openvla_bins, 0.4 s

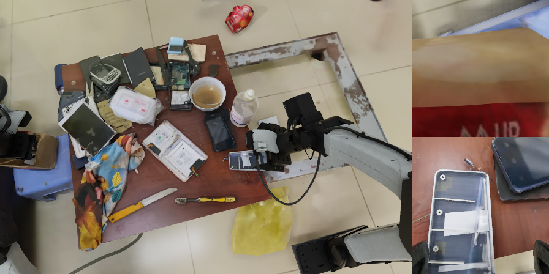R 144 43 753, -59 26 77, -6 -96 28, 84. L -511 42 750, -1 27 96, 100 2 0, 61. Camera 768, 1 -32 -95

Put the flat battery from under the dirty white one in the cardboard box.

128 128 128 128 128 128 219 128 128 128 128 128 128 158
